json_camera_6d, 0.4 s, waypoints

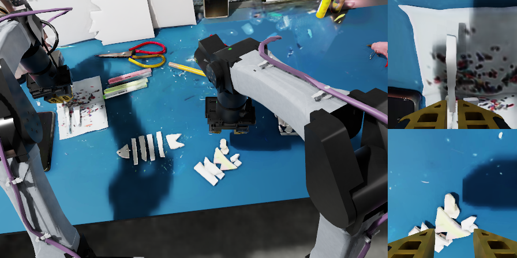R 77 -1 711, 3 44 90, 100 2 -5, 29. L -341 -82 807, 4 45 89, 96 -27 10, 5. Camera 719, -3 -44 -90
{"right": {"position": [0.077, -0.001, 0.711], "rotation": [0.035, -0.898, 0.439, 0.999, 0.016, -0.045], "gripper": 0.029}, "left": {"position": [-0.341, -0.082, 0.807], "rotation": [-0.281, -0.850, 0.446, 0.959, -0.265, 0.098], "gripper": 0.005}}

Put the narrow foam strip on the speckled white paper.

{"right": {"position": [0.072, 0.006, 0.720], "rotation": [0.045, -0.893, 0.448, 0.998, 0.024, -0.052], "gripper": 0.028}, "left": {"position": [-0.349, -0.076, 0.824], "rotation": [-0.273, -0.853, 0.445, 0.961, -0.261, 0.088], "gripper": 0.016}}
